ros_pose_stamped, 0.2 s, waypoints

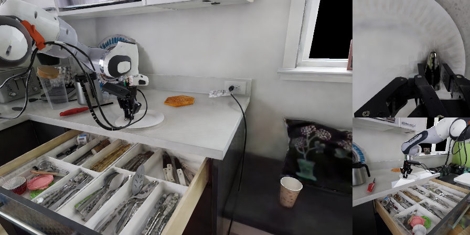R 707 153 18, 0 17 -98, -3 98 17, 29. Camera 100 -607 402, 73 56 -39, 59 -80 -6
pose: {position: {x: 0.7074, y: 0.1525, z: 0.0184}, orientation: {x: 0.013, y: -0.996, z: -0.088, w: 0.001}}
gripper: {position: 0.0292}

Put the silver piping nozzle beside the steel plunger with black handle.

pose: {position: {x: 0.7080, y: 0.1516, z: 0.0198}, orientation: {x: 0.013, y: -0.996, z: -0.088, w: 0.001}}
gripper: {position: 0.0001}
